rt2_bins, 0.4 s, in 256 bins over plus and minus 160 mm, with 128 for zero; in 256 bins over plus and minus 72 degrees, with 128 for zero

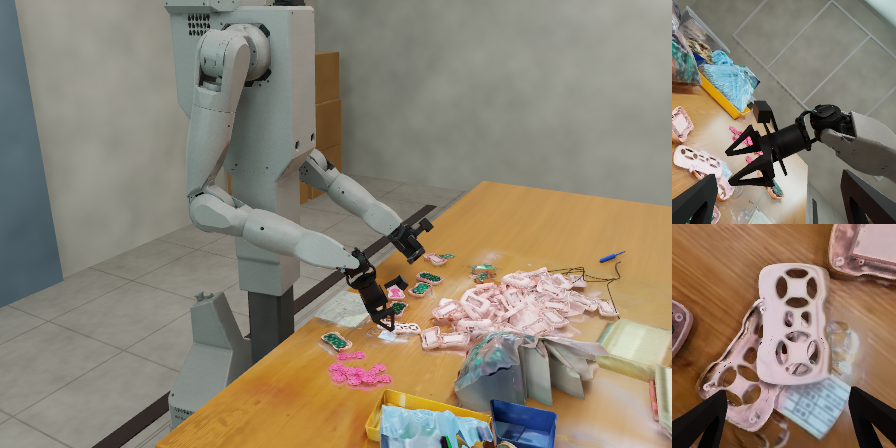R 457 -173 37, 41 22 -89, 49 -87 0, 75. L 448 74 171, 22 -95 21, -71 -2 70, 75. Base. Camera 833 -1637 885, -32 88 -34, 94 34 0

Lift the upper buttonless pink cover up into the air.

0 130 128 129 128 128 128 43 128 127 129 128 128 128 42 128 128 128
